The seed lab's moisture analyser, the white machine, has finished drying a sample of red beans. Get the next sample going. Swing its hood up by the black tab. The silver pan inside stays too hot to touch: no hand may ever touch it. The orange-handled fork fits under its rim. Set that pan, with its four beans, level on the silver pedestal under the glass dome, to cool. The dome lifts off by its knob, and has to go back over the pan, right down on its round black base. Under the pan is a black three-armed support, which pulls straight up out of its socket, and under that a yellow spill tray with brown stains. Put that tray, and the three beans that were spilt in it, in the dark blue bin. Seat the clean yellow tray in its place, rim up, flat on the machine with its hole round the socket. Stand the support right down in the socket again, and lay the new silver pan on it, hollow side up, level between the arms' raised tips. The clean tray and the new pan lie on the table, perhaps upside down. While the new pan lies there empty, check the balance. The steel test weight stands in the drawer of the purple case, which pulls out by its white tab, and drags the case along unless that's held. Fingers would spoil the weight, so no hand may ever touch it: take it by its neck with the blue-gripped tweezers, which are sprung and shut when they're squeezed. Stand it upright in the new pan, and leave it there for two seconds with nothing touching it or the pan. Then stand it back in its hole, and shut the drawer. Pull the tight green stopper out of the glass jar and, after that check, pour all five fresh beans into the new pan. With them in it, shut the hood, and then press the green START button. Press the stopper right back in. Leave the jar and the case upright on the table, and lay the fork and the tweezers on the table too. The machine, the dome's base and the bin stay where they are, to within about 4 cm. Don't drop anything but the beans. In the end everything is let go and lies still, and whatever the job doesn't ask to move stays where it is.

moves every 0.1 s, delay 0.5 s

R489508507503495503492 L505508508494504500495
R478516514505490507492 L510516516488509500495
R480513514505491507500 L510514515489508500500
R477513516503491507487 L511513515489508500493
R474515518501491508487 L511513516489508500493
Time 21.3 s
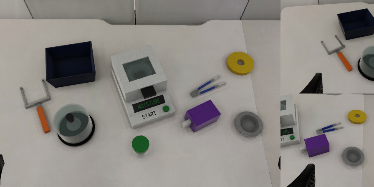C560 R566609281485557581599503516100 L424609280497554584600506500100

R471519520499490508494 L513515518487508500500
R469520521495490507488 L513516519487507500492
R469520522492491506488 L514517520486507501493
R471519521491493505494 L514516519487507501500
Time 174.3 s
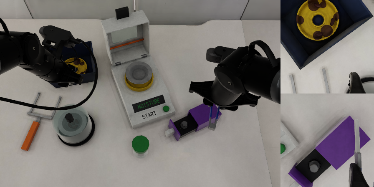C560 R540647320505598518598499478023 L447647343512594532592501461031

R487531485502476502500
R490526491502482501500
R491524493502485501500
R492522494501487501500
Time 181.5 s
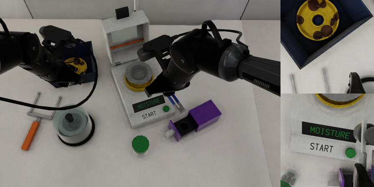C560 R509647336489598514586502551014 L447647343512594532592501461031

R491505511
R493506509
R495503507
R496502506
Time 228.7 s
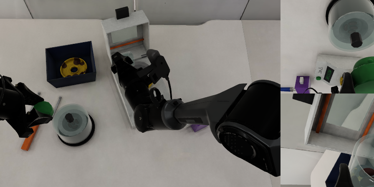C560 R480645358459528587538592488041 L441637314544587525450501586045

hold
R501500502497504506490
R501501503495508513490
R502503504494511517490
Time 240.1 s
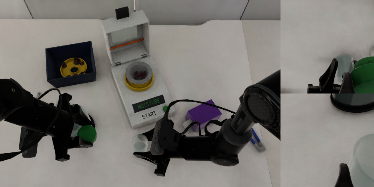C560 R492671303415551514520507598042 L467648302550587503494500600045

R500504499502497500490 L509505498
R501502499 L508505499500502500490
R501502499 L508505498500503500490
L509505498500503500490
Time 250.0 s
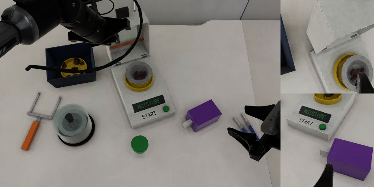C560 R552645312436552557567501575067 L479628360532586540595468492016

L491490540518518505500
L492494538517517505500
L492497534515516504500
L494501527511513503500
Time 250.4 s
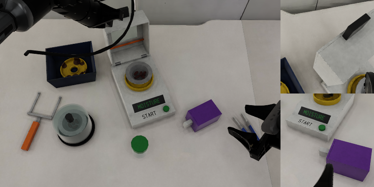C560 R552645313436551557567501574067 L476624372538580546591477466000

L496504522509510502500
L498505518507508502500
L499506516506506501500
L498505514505505501500
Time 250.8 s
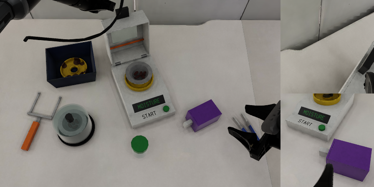C560 R552645313436551557567501574067 L474621385545572552581491442000

L499506510504503500500
L501506507
L502507506
L503508506
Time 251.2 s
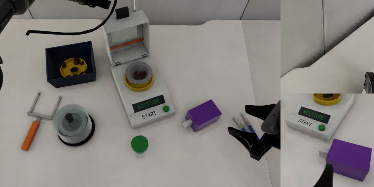C560 R552645313436551557567501574067 L474623391549569553574498433000

L501506506
L500504505
L500503504
L501503504
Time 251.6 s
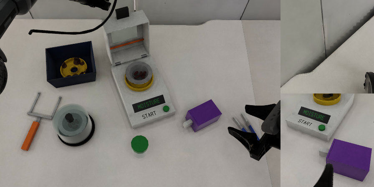C560 R552645313436551557567501574067 L474625392551569552572500430000

L501503504
L500503504
L500502503
L500501502
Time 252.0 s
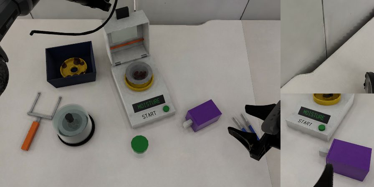C560 R552645313436551557567501574067 L474625393550568553572501431000

hold
hold
hold
hold
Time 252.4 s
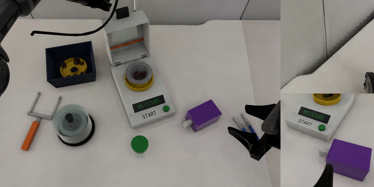C560 R552645313436551557567501574067 L474626394551567554572501431000

hold
L504508501
L509515503
L512520505
L514522505
L514520505
L514517506
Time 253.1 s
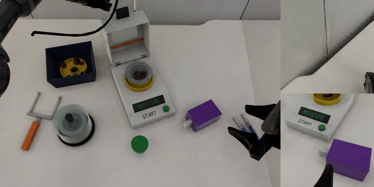C560 R552645313436551557567501574067 L474626394551567554573501431000

L511508503
L508500499
L508489487500500501500
L510483475498501503500
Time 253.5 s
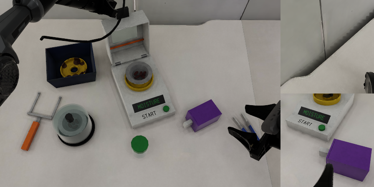C560 R552645313436551557567501574067 L478635395550568553573500431000

L515478465497501504500
L515476462496501504500
L514481469496501502500
L516485467496501503500
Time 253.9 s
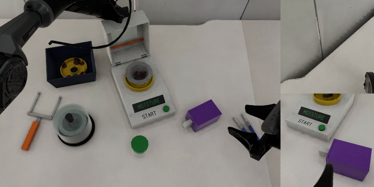C560 R552645313436551557567501574067 L481638395550568554573500432000

L518489461494501504500
L516493466495501503500
L517497464494501503500
L517501460494501504500
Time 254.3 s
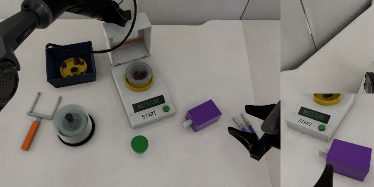C560 R552645313436551557567501574067 L483633386547571552573502432000

L515501467495501504500
L515504465494501504500
L515508463494501505500
L511507469494500504500
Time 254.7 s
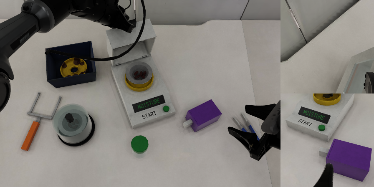C560 R552645313436551557567501574067 L487630376544576549573502432000

L511511468494500505500
L510514466494500506500
L507512472495500505500
L508516472495500505500
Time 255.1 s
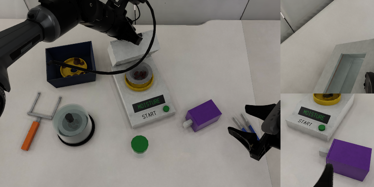C560 R552645313436551557567501574067 L492631365541580544572501431000

L508520471494500506500
L506516476495500505500
L505520477496500505500
L504524478495499505500
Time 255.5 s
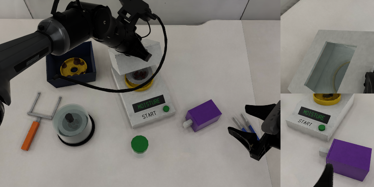C560 R552645313436551557567501574067 L496636355537584539572501430000

L504523481496499505500
L503523486497500505500
L502522489497500504500
L501520491498500503500
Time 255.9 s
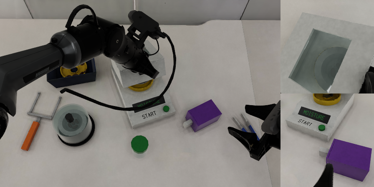C560 R552645313436551557567501574067 L499641347533588534572500430000

L500518493498500503500
L500514495
L500512496
L500510497500499502500
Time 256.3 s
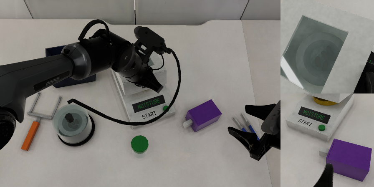C560 R552645313436551557567501574067 L500648341529591530572500430000

L500510497499499502500
L499510497
L499510497499500502500
L499509497
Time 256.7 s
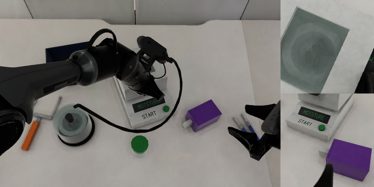C560 R552645313436551557567501574067 L501653338528592528572500430000

L498508497
L498508497
L498508497
L498508497
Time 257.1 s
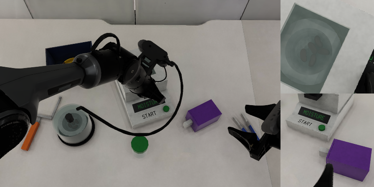C560 R552645313436551557567501574067 L501655338527592528572500431000

L497508497
L498508497
L498507497
L498507497
L499500494
L500492491
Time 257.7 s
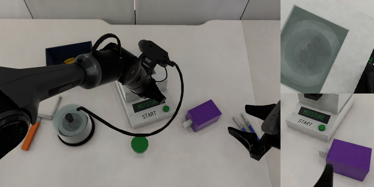C560 R552645313436551557567501574067 L501655338527592528572500431000

L502492486499499497500
L504491481499499492500
L507491480500497487500
L512491479501496483500
